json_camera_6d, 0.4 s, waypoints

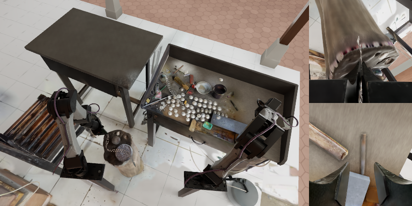R 586 160 989, 54 50 68, -12 84 -52, 43. L -324 198 1170, 37 35 86, 76 -65 -6, 1. Camera 969, 3 -52 -85
{"right": {"position": [0.586, 0.160, 0.989], "rotation": [0.831, -0.204, -0.517, -0.119, 0.844, -0.524], "gripper": 0.043}, "left": {"position": [-0.324, 0.198, 1.170], "rotation": [-0.535, -0.680, 0.501, 0.761, -0.646, -0.063], "gripper": 0.001}}

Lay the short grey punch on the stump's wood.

{"right": {"position": [0.586, 0.162, 0.990], "rotation": [0.833, -0.201, -0.515, -0.129, 0.836, -0.534], "gripper": 0.044}, "left": {"position": [-0.325, 0.201, 1.170], "rotation": [-0.532, -0.684, 0.499, 0.766, -0.640, -0.061], "gripper": 0.000}}
